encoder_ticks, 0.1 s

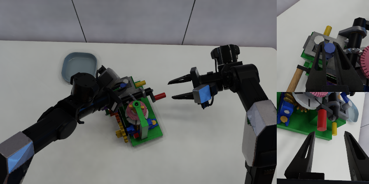R joints 11 123 -112 57 66 -110, 379 -100 161, -5 92 -40, 74 30 60, 45. L joints -33 103 -71 -3 -9 10, 387 63 158, 60 -62 -50, -72 -70 -1, 15. Camera 71 4 894, 38 1 -93, 3 -100 0
2177,3452,776,2694,2799,798,45,1668,3222,1243,2014,1944,2160,15

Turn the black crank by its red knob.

2177,3452,776,2694,2799,798,46,1652,3232,1230,2017,1953,2150,10
